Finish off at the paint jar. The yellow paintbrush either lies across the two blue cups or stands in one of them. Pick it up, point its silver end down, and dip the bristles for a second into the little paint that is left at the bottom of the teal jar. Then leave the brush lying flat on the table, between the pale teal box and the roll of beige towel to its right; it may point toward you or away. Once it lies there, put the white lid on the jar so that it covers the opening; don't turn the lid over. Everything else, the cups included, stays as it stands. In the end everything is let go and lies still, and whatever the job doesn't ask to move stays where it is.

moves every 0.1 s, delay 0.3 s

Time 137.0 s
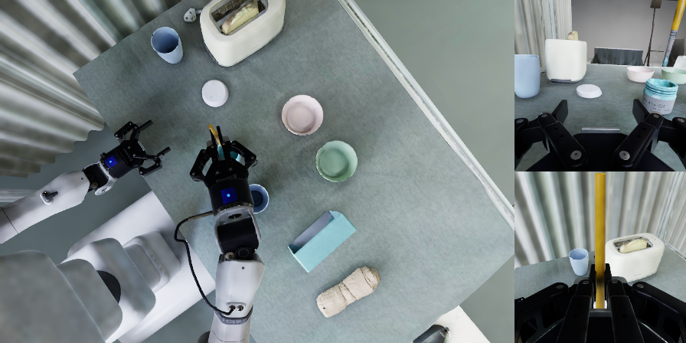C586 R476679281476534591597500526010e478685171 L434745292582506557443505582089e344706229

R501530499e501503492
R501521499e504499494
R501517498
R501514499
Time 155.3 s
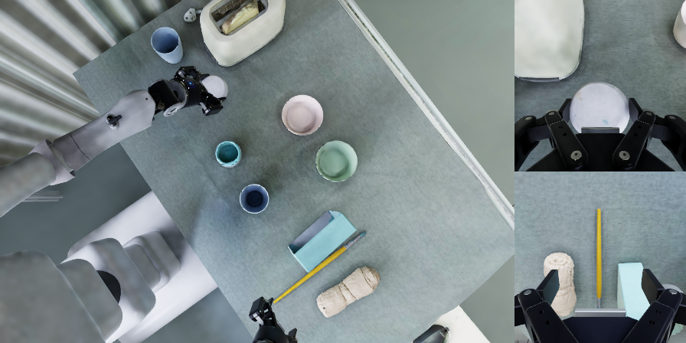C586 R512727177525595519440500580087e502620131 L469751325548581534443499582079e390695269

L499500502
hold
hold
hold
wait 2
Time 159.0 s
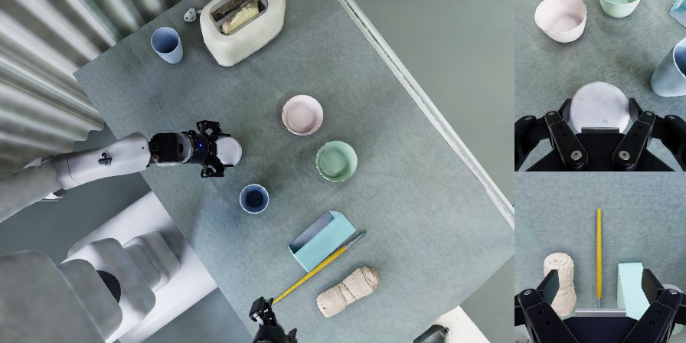C586 R512727177525595519440500580087e502620131 L480743279559581506491499600079e384702260

L500502499
L500504499
L499506499
L498506499
L498504498
L499503498
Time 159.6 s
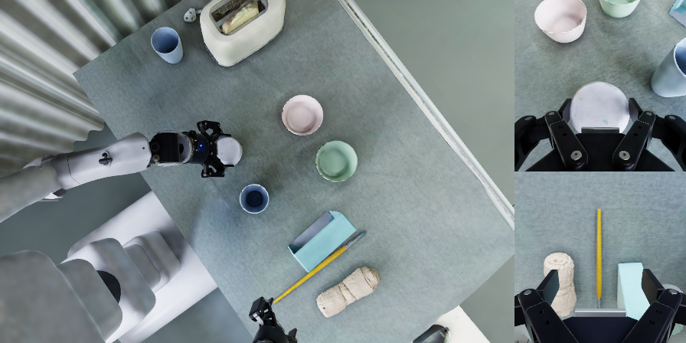C586 R512727177525595519440500580087e502620131 L480744279559581506491499600079e384702260

L499502499500500501514
L499502499499500501510
L500501499499500500508
hold
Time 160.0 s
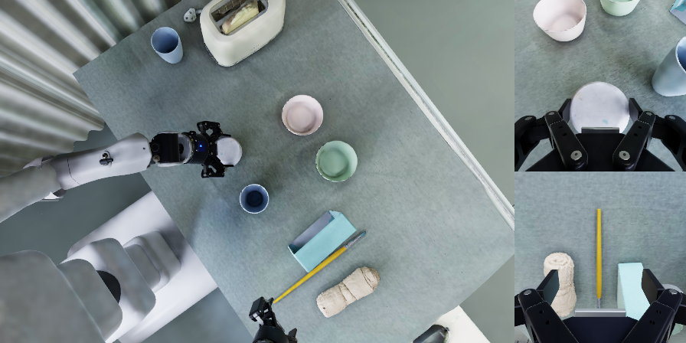C586 R512727177525595519440500580087e502620131 L480745279559581506491499600080e384702260

hold
hold
hold
L499488500
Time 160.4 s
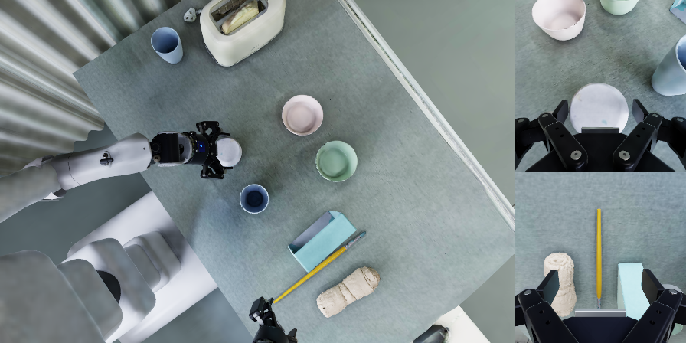C586 R512727177525595519440500580087e502620131 L480745279559581505491500600088e383702260

L499476500
L491464501
L483457501
L475459500
L472462499
L478473500
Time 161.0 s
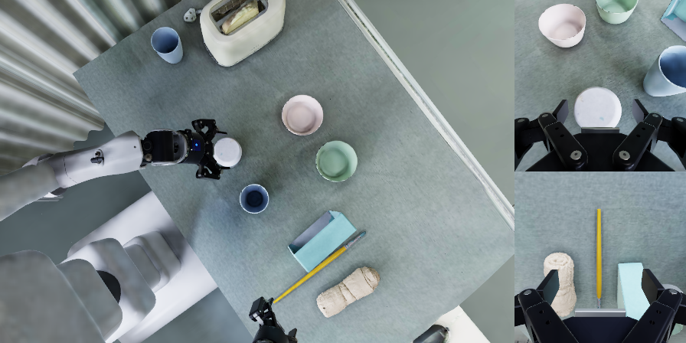C586 R512727177525595519440500580087e502620131 L476731278558581505492500600088e381701261

L486483500
L493493500e493496510
L497498501e495496509
L499500502
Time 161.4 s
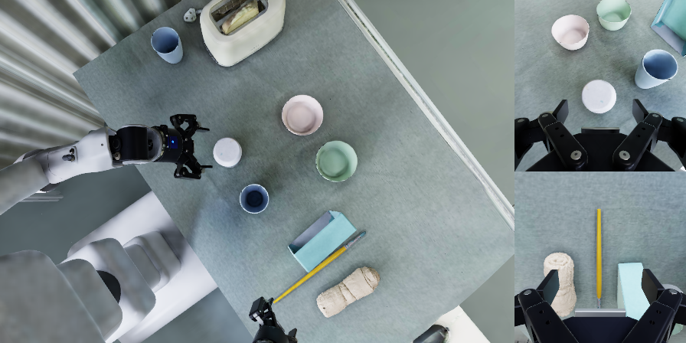C586 R512727177525595519440500580087e502620131 L468719277559581505492500600088e376701264

hold
hold
hold
hold
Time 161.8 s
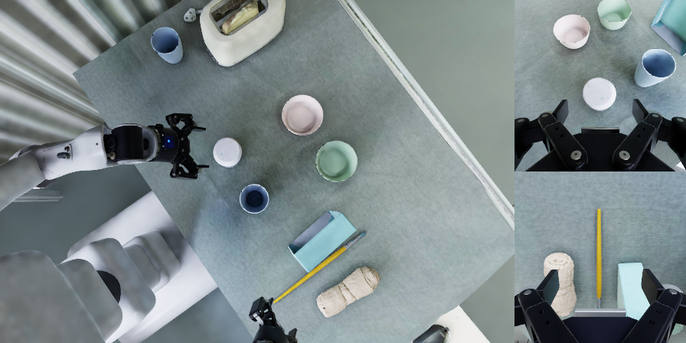C586 R512727177525595519440500580087e502620131 L467719277558581505491500600088e375701265

hold
hold
hold
hold
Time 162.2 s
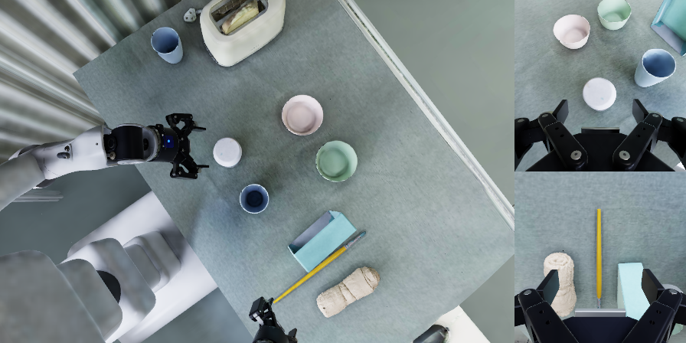C586 R512727177525595519440500580087e502620131 L467719277558581505491500600088e375701265

hold
hold
hold
hold
